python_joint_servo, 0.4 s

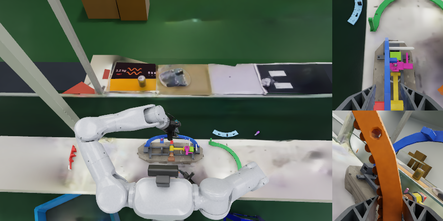R joints -43 -37 -53 -114 -5 -13 -78, 197 -53 121, 74 67 -3, 59 -63 49, 22. L joints -20 -58 23 -104 -78 39 -29, 370 -57 266, 1 -50 -86, -100 -1 -1, 27. Camera -124 -32 1317, 53 4 -85, 3 -100 -2
right.servo_j([-0.757, -0.643, -0.917, -1.983, -0.090, -0.231, -1.367])
right.gripper.move(0.022)
left.servo_j([-0.351, -1.009, 0.401, -1.819, -1.360, 0.682, -0.507])
left.gripper.move(0.027)

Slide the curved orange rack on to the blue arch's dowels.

right.servo_j([-0.875, -0.590, -0.775, -1.968, -0.073, -0.261, -1.368])
right.gripper.move(0.000)
left.servo_j([-0.353, -1.010, 0.405, -1.819, -1.364, 0.680, -0.506])
left.gripper.move(0.026)
